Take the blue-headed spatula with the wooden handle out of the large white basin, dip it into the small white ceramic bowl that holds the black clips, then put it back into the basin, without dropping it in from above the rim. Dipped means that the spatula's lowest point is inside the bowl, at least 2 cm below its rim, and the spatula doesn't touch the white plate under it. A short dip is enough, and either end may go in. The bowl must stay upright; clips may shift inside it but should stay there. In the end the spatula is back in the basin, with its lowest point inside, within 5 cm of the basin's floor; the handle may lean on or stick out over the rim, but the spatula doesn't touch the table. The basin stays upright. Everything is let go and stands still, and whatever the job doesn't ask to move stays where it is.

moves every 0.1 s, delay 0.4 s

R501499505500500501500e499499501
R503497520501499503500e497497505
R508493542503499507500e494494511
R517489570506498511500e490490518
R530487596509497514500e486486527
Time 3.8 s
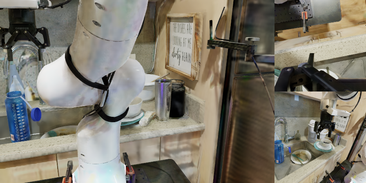C517 R407529430501599486401499489087e481459345

R547485615512497514500e484483534
R567485627515498512500e484482541
R553489593512498507500e489485534
R568490593514499505500e491486536
R588490597517499502500e493488537
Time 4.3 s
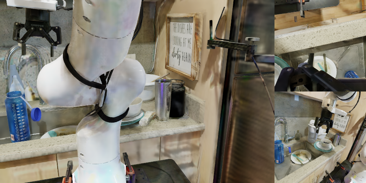C517 R411527444491599492401490488087e479458347

R572491575514499500500e495491529
R596493576515500498500e496491533
R614494574517501494500e498492534
R590495556513501494500e499494527
R604497550512501492500e500494529
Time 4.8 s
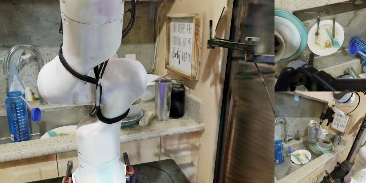C517 R439523485478597512403480485087e476453358

R610497543513501490500e502495529
R618497537513501488500e503496528
R608498527510502488500e503496525
R578498518506501490500e503497520
R543497513504500493500e501498515
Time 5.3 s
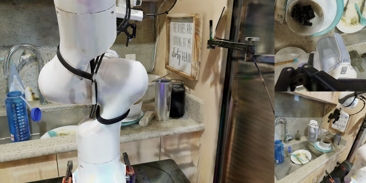C517 R472522504481594528402485486087e475451366

R519496512502499495500
R509496510502498496500
R508496508501498496500
R507496508501499497500
R507496507501499497500
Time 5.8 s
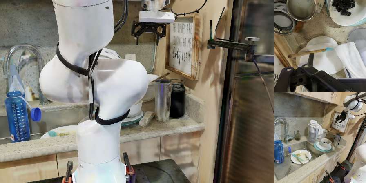C517 R507523512492592539401496488087e476450372

R506497507501499497500
R505498504
R503499502
hold
hold
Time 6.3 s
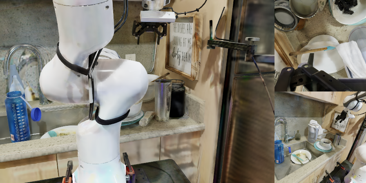C517 R508522513493592540401498487087e476450373

hold
hold
hold
R501501501500499499500e500500502
R506505507498496493500e499499511
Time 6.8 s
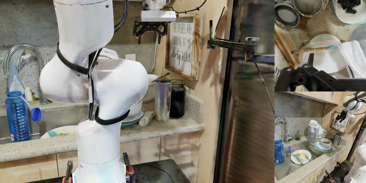C517 R509522514495592540401500487087e476450374

R514511517496491486500e499498525
R521518529493485478500e498498543
R526526542490480472500e498500560
R529533554487475467500e498504574
R529539564485470464500e499510584
R527544571483466463500e501517590
R523548575482464464500e502524590
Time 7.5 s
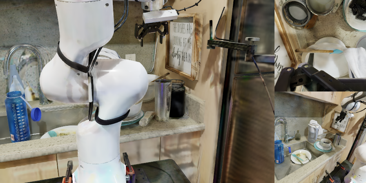C517 R513524517506593536404515476087e476450380

R518550576482464466500e503530587
R512550574483465469500e503534581
R506547568484467473500e502536571
R502542559486471478500e502535559
R501533548489476482500e502530546
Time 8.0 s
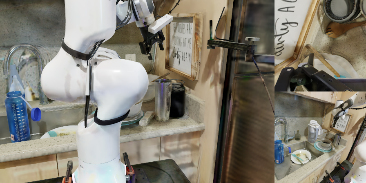C517 R522540538537589527439545435087e475453407

R501519535493484488500e502522531
R502506523497491493500e501513517
R502496514500496497500
R502491508
R502491505
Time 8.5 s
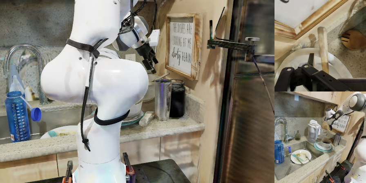C517 R523559558554580527484541410087e476464430

R501493503
R500494503
R500495502
R500496501
R500498500
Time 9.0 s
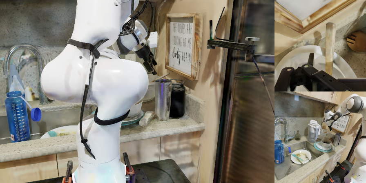C517 R523561562555578528491540409087e476467434

hold
hold
hold
R508511504500500500462
R515522509500500500462
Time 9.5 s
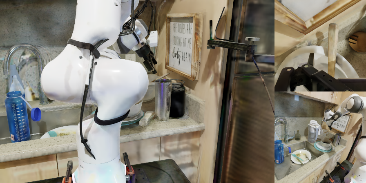C517 R524560563555578529491541409087e477468434

R519530513500499500465
R517528513500499500475
R516526514500500499485
R514521514500500499494
R512518514
R511516514
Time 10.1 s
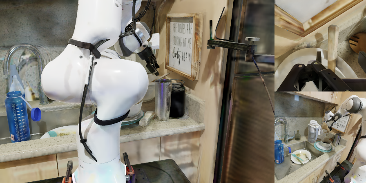C517 R527564564555578530491541409060e478469436

R510514512
R509512511
R509511510
R508510509
R508510509
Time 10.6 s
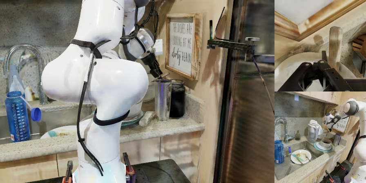C517 R531571566554578530491540409049e480474441

R507509508
R506507507
R504505506
R503504505
R502503505
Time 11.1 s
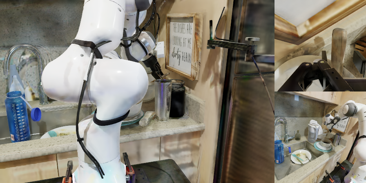C517 R533575568555578530491541409049e481477443

R502503504501500499460
R501502503501500499460
R500501501501500499460
R499500500500500500463
R499499500500501500472
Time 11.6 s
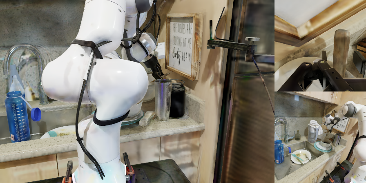C517 R534576569555578530491541409048e481478444

R499499499500501500479
R499499499500501500480
R499500499500501500480
hold
hold
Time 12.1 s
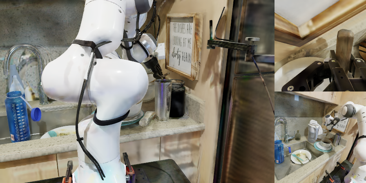C517 R535576570555578531492541409020e481479445

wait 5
R501500498
R501500498
hold
hold
hold
hold
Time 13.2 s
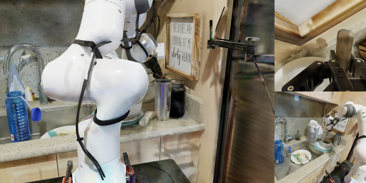C517 R534576570555578530492541409020e481479445

R498497495500505501490
R496495491500510502490
R492490485500517504490
R487486480500521506490
R486476475499524506490
R487468472498525506490
R493457464498525505490
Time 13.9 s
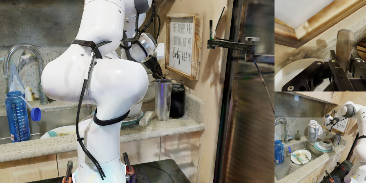C517 R534576569557578527486541410020e480478445

R500449457498524504490
R507448448499522502490
R511449442499519500490
R509453435499516499490
R505458429499514498490
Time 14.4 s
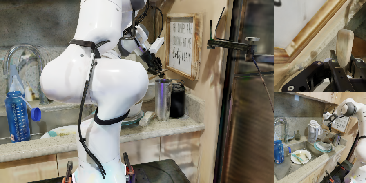C517 R532567559560580507458539418020e477475442

R497460425499512498490
R492461423498510498490
R488467428498507498490
R486473434498504498490
R486479440498503498490
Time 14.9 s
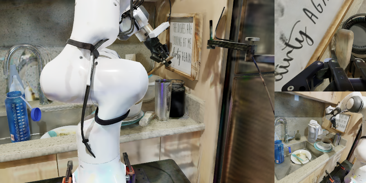C517 R538547540563577491441539430020e475466432

R489487454
R487491456498500499490
R486493454498500499490
R483492450497500499490
R485493459
